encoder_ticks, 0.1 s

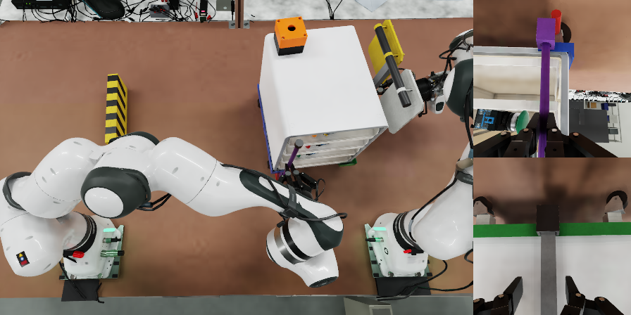R joints 28 29 -52 -129 69 75 21, 430 -453 178, -11 93 -34, -99 -11 0, 55. L joints -63 55 -50 -85 95 73 46, 184 -143 198, 91 10 -40, -12 99 -3, 12. Camera -98 20 1039, 36 0 -93, -1 -100 -1
2362,2375,1453,585,2828,2903,2284,55,1337,2669,1485,1083,3131,2879,2572,12

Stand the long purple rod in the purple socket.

2362,2375,1453,585,2828,2903,2284,56,1330,2685,1492,1089,3140,2882,2567,0
